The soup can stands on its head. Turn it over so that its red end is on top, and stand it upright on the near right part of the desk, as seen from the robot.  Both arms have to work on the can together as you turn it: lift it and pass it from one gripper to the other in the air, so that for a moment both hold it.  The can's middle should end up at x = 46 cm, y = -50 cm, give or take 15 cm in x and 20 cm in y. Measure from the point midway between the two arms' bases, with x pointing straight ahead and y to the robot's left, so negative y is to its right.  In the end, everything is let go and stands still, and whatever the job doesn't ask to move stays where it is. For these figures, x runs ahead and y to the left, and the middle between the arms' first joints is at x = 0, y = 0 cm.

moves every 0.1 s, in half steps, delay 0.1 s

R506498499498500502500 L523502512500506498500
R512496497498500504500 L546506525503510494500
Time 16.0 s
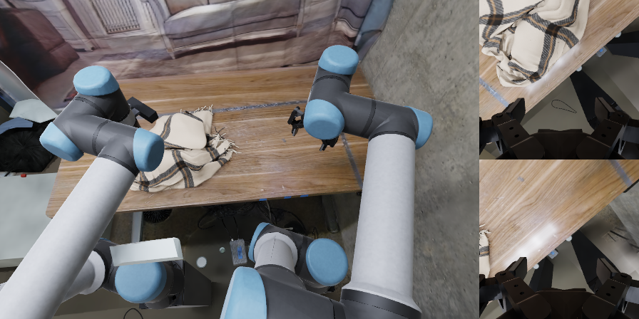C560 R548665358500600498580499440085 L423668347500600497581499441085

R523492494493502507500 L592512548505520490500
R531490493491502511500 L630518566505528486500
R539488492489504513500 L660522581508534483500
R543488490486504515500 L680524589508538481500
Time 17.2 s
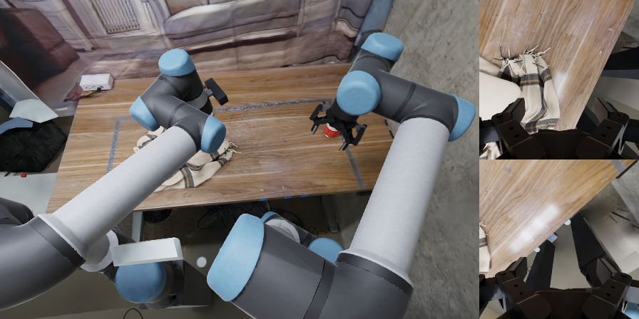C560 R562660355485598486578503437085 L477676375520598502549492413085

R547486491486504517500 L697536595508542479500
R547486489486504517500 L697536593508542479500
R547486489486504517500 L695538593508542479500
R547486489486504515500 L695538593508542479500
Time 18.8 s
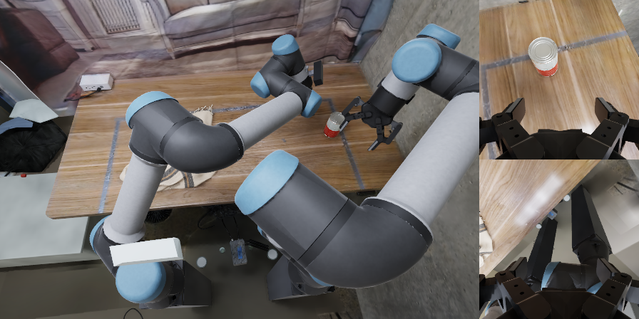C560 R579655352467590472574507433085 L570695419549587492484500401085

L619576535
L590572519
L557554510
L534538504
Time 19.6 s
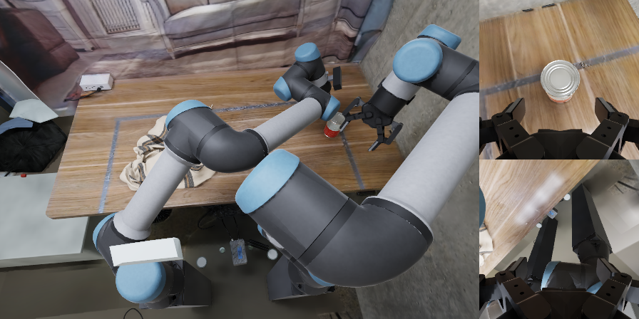C560 R579655352466590472574507433085 L589707425549586491482500402085

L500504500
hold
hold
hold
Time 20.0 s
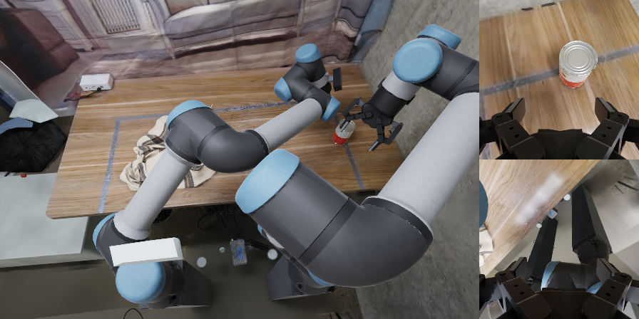C560 R579655352466590472574507433085 L590708425549587491482500402085

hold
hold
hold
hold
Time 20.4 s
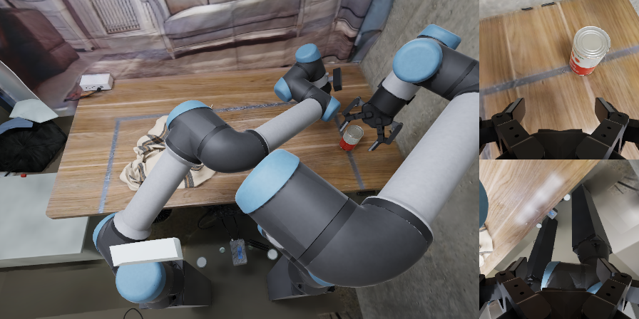C560 R579655352466590472574507433085 L590708425549587491482500402085

R498486500493500505500 L514498485500506500500
R498470500489502511500 L527500473500514500500
R496442500480504522500 L556500446500528500500
R496418500473508531500 L580504424500540500500
R496408500468508535500 L591508417500544500500
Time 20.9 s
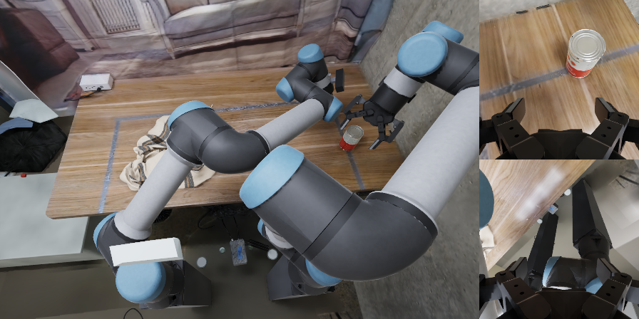C560 R578652352463587469573507432085 L592707422548587488477500403085

R498408500468508535500 L591512415500544500500
R500422500473508529500 L578514428500532500500
R500436500477506524500 L564518442500522500500
R502456500484504516500 L544514460500512500500
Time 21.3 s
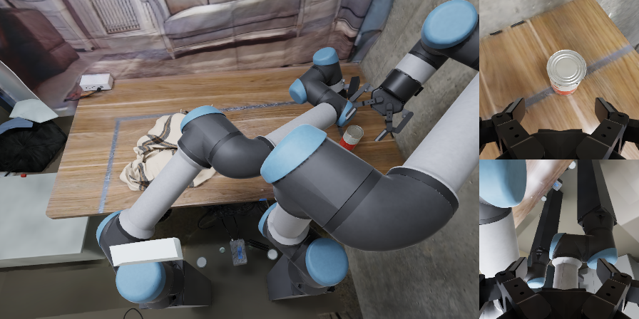C560 R577641351450577460570509429085 L602708413546587480461500408085

R502472500491504511500 L529512475500506500500
R502484500495502506500 L516508486
R502492500 L509506493
R502496502 L505504494
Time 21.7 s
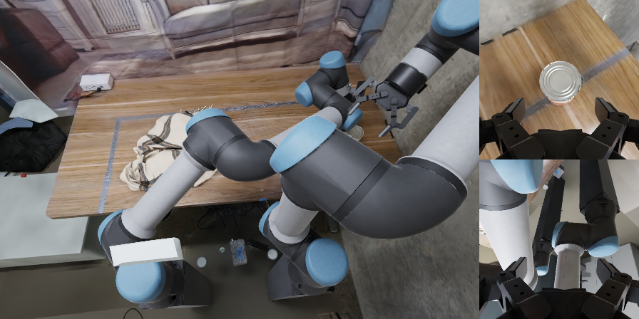C560 R577637351446572457569509428085 L606709409545587479458500409085

L504504496
L502504498
L502504498
hold
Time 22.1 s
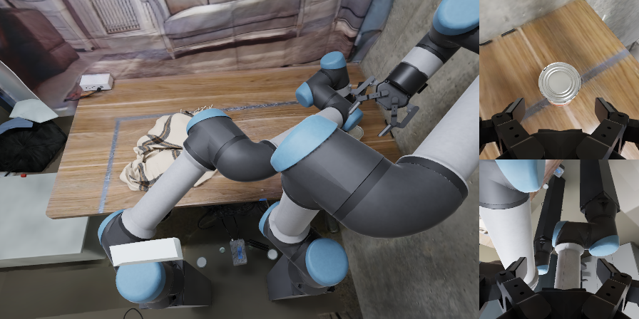C560 R577637352445572457569509428085 L607710409545587479457500410085

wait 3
L506512499
L513524495
L523544490
L532558485
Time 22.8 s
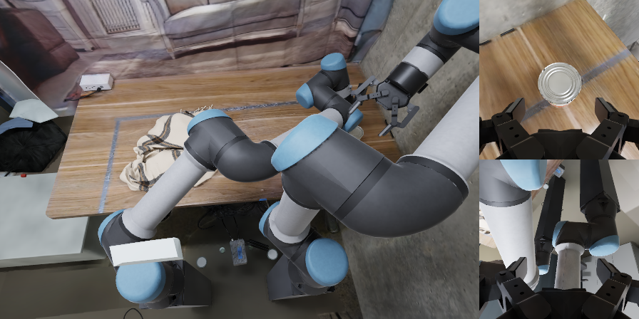C560 R578637352445572457568509428085 L608711408545587479457500410085

L538568484
L542574482
L538570484
L536564486
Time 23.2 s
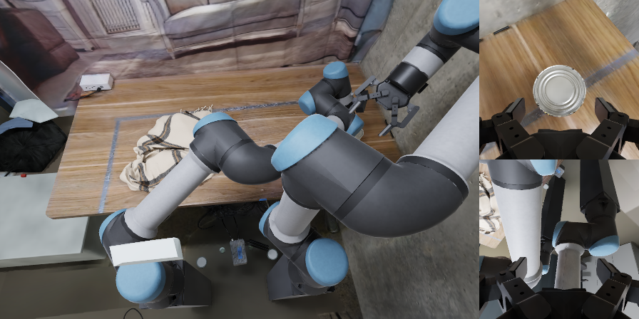C560 R578637352445572457568509428085 L612719406545587478457500410085

L527550489
L523538490
L515526493
L510516497
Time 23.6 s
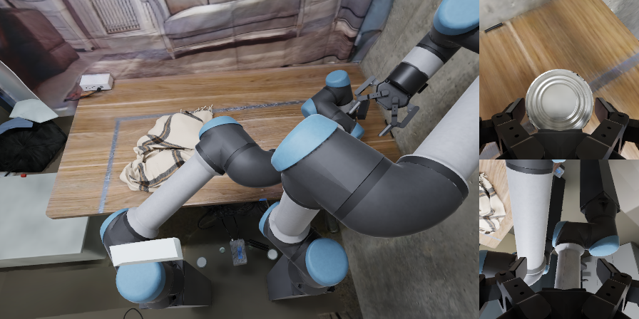C560 R578637352445572457568509428085 L615726404545587478457500410085

L506508499500500498460
L504504500500500498460
L502500502500500498460
hold
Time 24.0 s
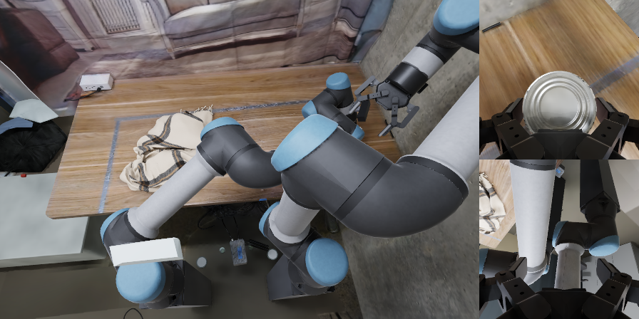C560 R578637352445572457568509428085 L616728404545587478457500410080

L500500502500500500460
L500500500500500500460
L500500500500500500460
L500500500500500500460
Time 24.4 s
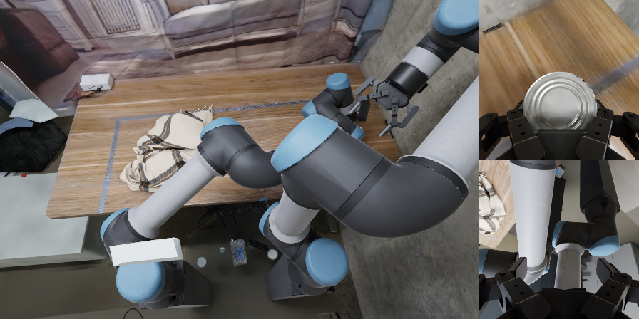C560 R578637352445572457568509428085 L616728404546586478457500410063

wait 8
L491476507
L485450512
L456418521511508495490
L428388531521516488490
L404374530538528480490
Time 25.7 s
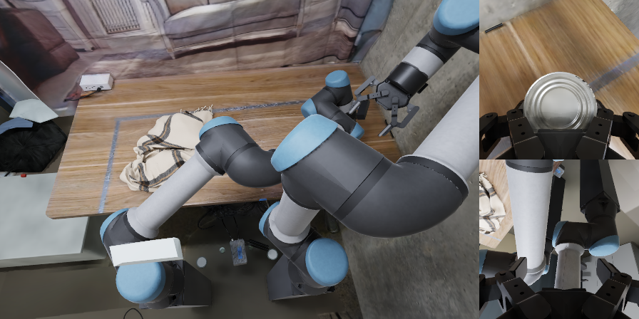C560 R578637352445572457568509428085 L614725405545586479456501410063

L386372528553538471490
R502510516495502506500 L375376519562544466490
R503520532491502511500 L368380512568548463490
R503540567480506522500 L363386504572550461490
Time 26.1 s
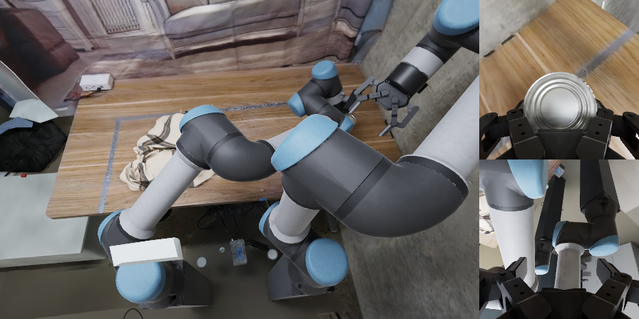C560 R578637352445571456568509428085 L602711409552585488445521419063

R504556595473508531500 L361388498572550461490
R504568619466510539500 L360392491575550460490
R504576631463510542500 L359394485575552460490
R502580639461512544500 L357396481575552460490
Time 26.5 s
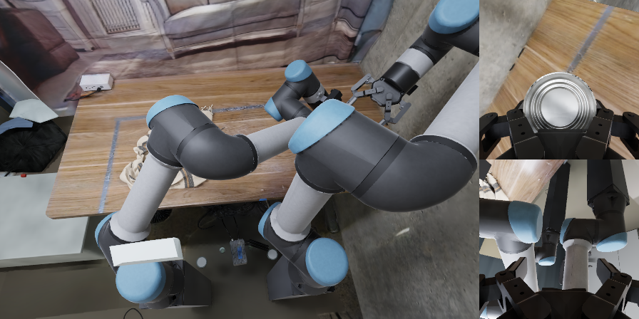C560 R578643362436560452565509425085 L586700409563577499436551442063

R501582643459512546500 L358396477575552460490
R497584644459512546500 L356398473574552462490
R495586644459512546500 L356398471574552462490
R491586644459512546500 L356400469574552462490
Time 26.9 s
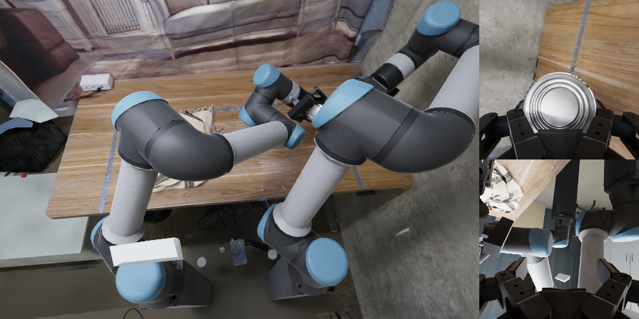C560 R578652378424538447560508421085 L569689407576565505438574475063

R487586643459512546500 L357402467575552460490
R479588643459510546500 L369410466568546463490
R471588642459510546500 L379418467562542466490
R452586634459510546500 L402432472549534473490
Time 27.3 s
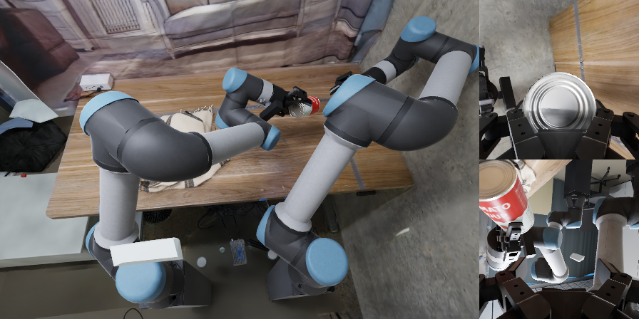C560 R577662395417514446555506417085 L553679403586551505449585511063

R435584626459512546500 L422442476540528478490
R418566590466510537500 L447458484528518485490
R407550559475508528500 L467468489517512490490
R415530527484504516500 L481478494511506493490
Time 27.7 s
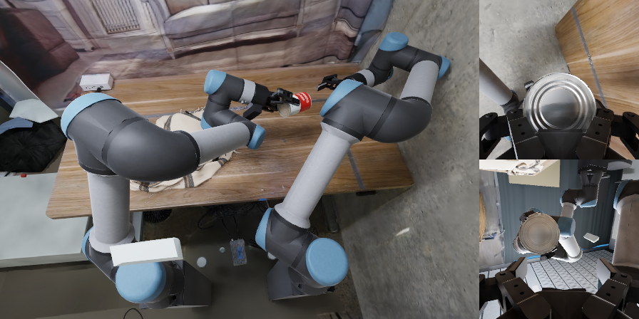C560 R570671409415490449551501414085 L543673400591542502460586532063

R427516506491502509500 L490482495506502497490
R450510499495502506500 L494486497
R468504495 L496486498
R482502496 L496488498
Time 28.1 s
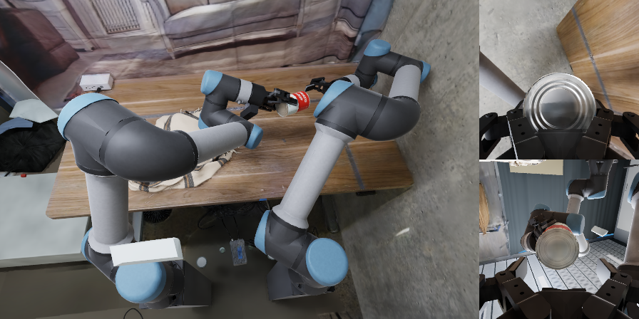C560 R561673411415482451550500413085 L541672400592540502462586535063

R490500497 L498492500
R496500500 L498496500
hold
hold
